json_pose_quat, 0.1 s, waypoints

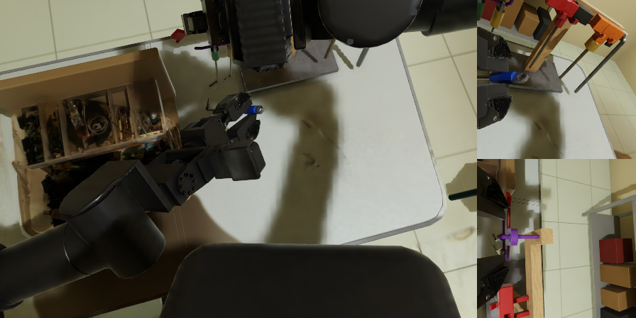R 497 -26 288, 59 7 -81, 2 -100 -8, 46. L 391 -50 143, 53 -65 -54, -80 -17 -58, 15. Camera 156 24 780, 23 -5 -97, -23 -97 0
{"right": {"position": [0.497, -0.026, 0.288], "rotation": [0.041, -0.950, 0.005, -0.309], "gripper": 0.046}, "left": {"position": [0.391, -0.050, 0.143], "rotation": [0.031, 0.598, -0.644, 0.476], "gripper": 0.015}}

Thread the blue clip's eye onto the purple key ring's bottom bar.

{"right": {"position": [0.497, -0.025, 0.288], "rotation": [0.042, -0.950, 0.005, -0.310]}, "left": {"position": [0.402, -0.032, 0.143], "rotation": [0.067, 0.647, -0.580, 0.490], "gripper": 0.000}}
